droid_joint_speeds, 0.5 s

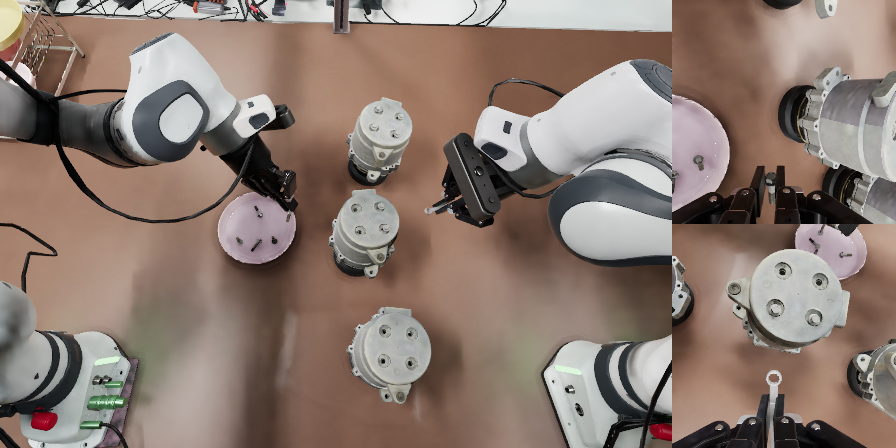R joints 62 -26 -16 -157 14 149 -78, 280 -179 230, 2 37 -93, 93 33 15, 7. L joints 39 18 -83 -139 -27 144 2, 309 108 163, -29 -47 -83, -29 -79 55, 13. Camera -2 20 838, 37 -1 -93, 2 -100 2

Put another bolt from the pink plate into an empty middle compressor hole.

[0.00, 0.00, 0.00, 0.00, 0.00, 0.00, 0.00, 1.00, 0.08, 0.60, -0.16, -0.07, 0.20, 0.25, 1.04, 1.00]
